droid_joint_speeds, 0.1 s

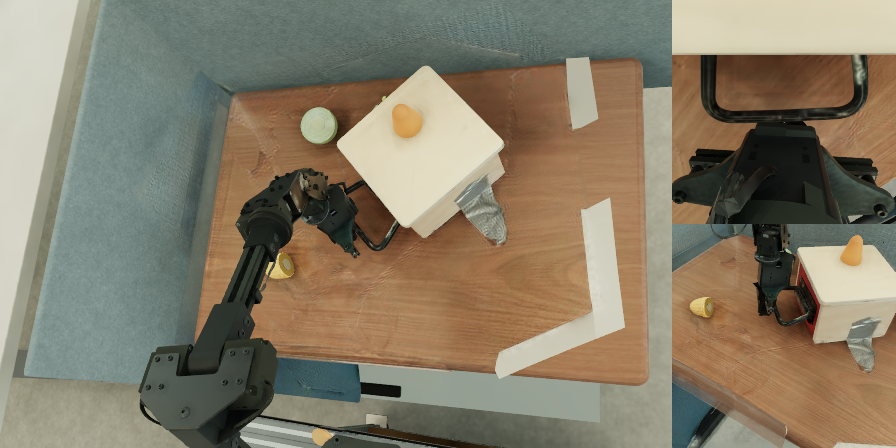R joints 11 26 12 -5 56 59, 328 57 33, -7 -1 -100, -71 -70 5, 0. Camera 162 -243 784, 22 38 -90, 14 -92 -35

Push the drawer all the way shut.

[0.28, -0.18, 0.21, 0.02, -0.01, 0.12, 1.00]
